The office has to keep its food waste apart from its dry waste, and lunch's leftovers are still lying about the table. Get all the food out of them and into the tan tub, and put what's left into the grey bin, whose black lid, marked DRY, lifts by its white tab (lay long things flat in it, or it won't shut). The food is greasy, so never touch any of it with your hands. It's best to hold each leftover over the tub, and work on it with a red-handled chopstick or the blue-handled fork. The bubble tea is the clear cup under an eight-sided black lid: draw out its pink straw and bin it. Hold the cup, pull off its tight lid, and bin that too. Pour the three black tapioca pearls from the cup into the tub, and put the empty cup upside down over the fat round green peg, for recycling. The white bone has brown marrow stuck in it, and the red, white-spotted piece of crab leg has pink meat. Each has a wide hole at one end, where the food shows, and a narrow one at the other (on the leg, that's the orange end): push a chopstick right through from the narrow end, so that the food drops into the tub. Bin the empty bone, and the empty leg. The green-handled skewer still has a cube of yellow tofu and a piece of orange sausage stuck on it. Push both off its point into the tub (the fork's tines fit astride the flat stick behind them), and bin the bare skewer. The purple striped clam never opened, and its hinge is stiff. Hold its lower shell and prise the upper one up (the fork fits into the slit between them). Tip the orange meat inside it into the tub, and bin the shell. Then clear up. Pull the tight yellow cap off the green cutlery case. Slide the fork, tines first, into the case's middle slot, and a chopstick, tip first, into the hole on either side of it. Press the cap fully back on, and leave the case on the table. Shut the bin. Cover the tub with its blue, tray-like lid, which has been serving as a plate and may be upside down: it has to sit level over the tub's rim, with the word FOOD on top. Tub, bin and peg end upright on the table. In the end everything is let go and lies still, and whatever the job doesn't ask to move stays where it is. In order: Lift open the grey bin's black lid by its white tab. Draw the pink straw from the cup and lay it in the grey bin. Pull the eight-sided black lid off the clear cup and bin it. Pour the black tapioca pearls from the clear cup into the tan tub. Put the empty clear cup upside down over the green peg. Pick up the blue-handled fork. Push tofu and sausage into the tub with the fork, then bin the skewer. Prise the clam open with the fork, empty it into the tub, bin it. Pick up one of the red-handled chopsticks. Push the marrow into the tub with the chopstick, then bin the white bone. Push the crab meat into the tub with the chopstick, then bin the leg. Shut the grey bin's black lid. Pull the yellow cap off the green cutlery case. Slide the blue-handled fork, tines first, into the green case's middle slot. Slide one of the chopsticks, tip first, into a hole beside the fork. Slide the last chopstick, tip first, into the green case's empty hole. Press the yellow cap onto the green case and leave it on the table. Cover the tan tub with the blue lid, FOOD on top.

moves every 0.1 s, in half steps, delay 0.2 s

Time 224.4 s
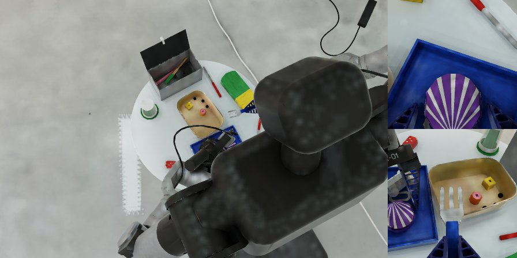C574 R543809354418555486474484595012e642715361 L531839332548570553574500433067e470756245

hold
L500500500498500501460
L500500500498500501460
L501498502500500500460
L501498504502500499460
L501498504502500499460
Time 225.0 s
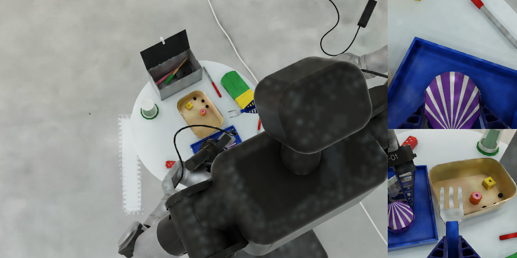C574 R543809354418555486474484595012e642715361 L531840331548571552574500432050e470756245

L500500500500500500460
R488518508501496508490 L498482501
R478538516501492516490 L499464503
R472552518500494511490 L488446515504500499490
R474554522 L478438522
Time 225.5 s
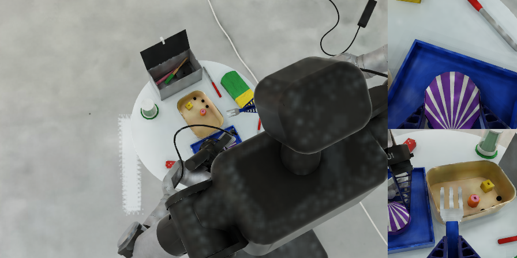C574 R540812356415550484472482594012e639718362 L531836331548571552573500432050e468755245

R474538516501500496490 L463442534507500502490
R481528511501502491490 L458448542510500503490
R483520506499504492490 L458458538509498501490
R484514501498502494490 L453472542510498503490
R485508499 L448484546510498503490
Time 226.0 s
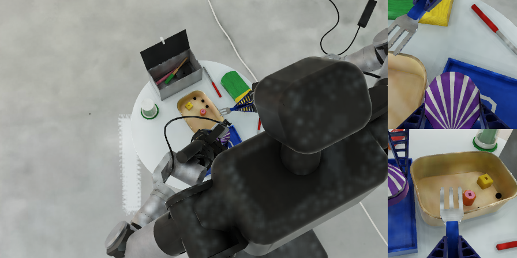C574 R535822360416553485473484595012e631725364 L523824339548568556574504432050e462751246

R489506498499502498490 L446492544510498503490
R494504496 L465496527506498504490
R493500492 L477506521503500503490
R493500492 L481508524503498501490
R495502493 L476510523503498503490
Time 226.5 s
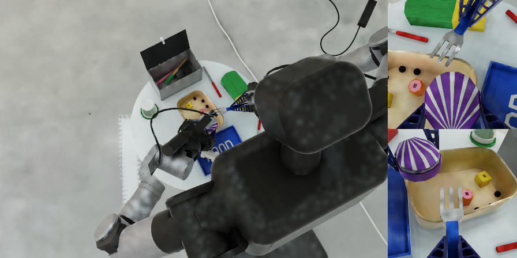C574 R532823360417554486474485595012e629727364 L513822348545566560574510434050e457748251

R495502493 L483508519505498502490
R495502493 L487506517
R496502495 L489506512
R498500494 L491504511
R498500494 L491504510503500501490
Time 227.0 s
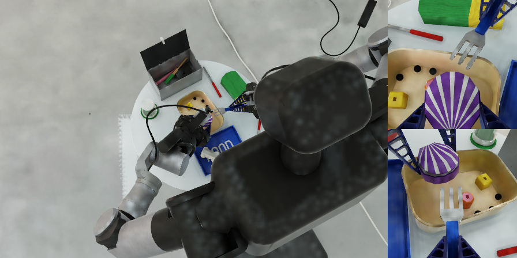C574 R531823360417554486474485595012e628727364 L509824352544565562575512435050e456748253

R498500494 L491504510
R498502494 L493504509
R498502494 L494504506501500502490
R498502494 L497502503e506504498
R501502496
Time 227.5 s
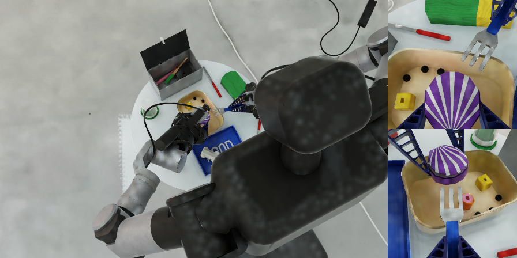C574 R531823360417554486474485595012e628727364 L507825354543564563575514435050e456748255

R501502496
R501502496
R501502496
R501502496
R501502496
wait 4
R495498498
R490498495
R485498494501500497490
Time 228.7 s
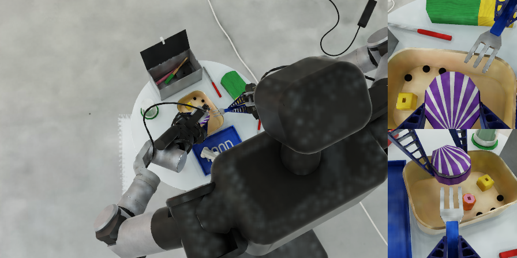C574 R530823359417554486474485595012e628728364 L507825354543564563574514435050e456748255

R487498494
R485496494
R486498496
R486498496
R483496495
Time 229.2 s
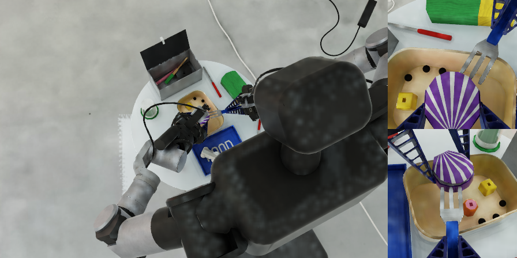C574 R528823358418556486474485595012e627729364 L507825354543565563575514435050e456748255

R485490494496500506490 L504496501
R485484493493500509490 L507494502
R492488496492498507490
R492488496496498506490
R490488497496498506490
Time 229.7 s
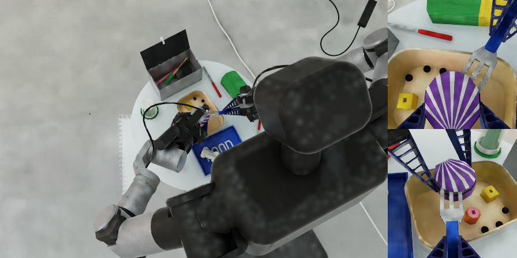C574 R526822357416552484474488596012e626729364 L507825354543564563575514435050e456748255

R489486491492498507490
R488486489493498509490
R489488491494498508490
R489492491494498506490
R488494489494498506490
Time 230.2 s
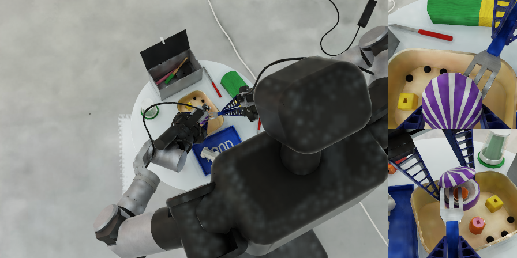C574 R524820355414547480474492596012e623729365 L507825354543564563575514435050e456748255

R485492488494498508490
R486492490494498506490
R493496492
R494496496
R497496497
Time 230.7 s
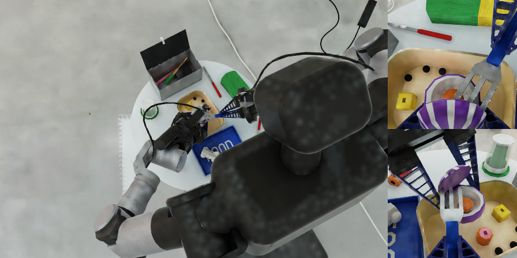C574 R522819353412542478473495596012e622730365 L507825354543564563574514435050e456748255

R497496497
R497496499
R497496499
R497496497
R497496497
R497496499
R497496499
R497496497
R497496499
R497496499
R497496499
R497496497
R497496497
R497496499
R497496499
R497496499
R497498499
R497498499
R497498499
R497498499
R497498499
R497498499
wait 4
R528504507
R556508516
R576520524
R552518516
R523482507499512496490 L510502509496496495490
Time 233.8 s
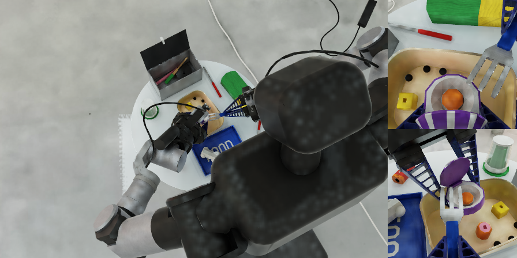C574 R530819355412541476472495596012e626728364 L507825354543564563575514435050e457748256

R508446504498522494490 L517504519492492490490
R504442499498522494490 L516502522494492489490
R504444499496526495490 L517502524492490488490
R510444503495534491490 L522504528488488485490
R517458507495536491490 L516500522476468466490
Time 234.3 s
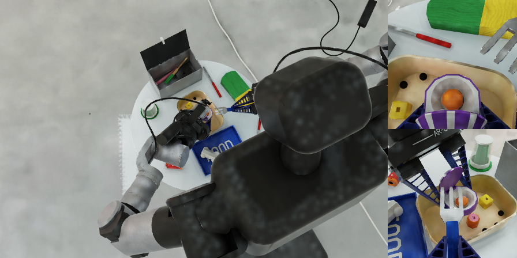C574 R532809356411544491488496599012e638726357 L511826358544564562579504439050e459751258

R520472510495536493490 L501502508463446447490
R526498519493538492490 L496502499456438441490
R529512524495538493490 L497502499456438441490
R529532524495538493490 L498500501459438442490
R530546519494538494490 L497502499456438441490
